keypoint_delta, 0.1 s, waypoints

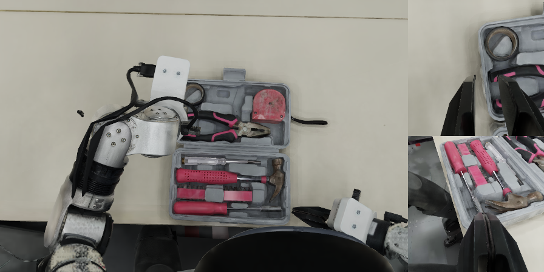R 149 676 68, -83 45 33, 37 1 93, 0. L -46 664 239, 5 85 52, 99 4 -16, 19. Camera 728, 0 96 27, 100 0 0

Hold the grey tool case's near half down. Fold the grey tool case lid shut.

R500500500500499500500499500 L501499507493502497501503492
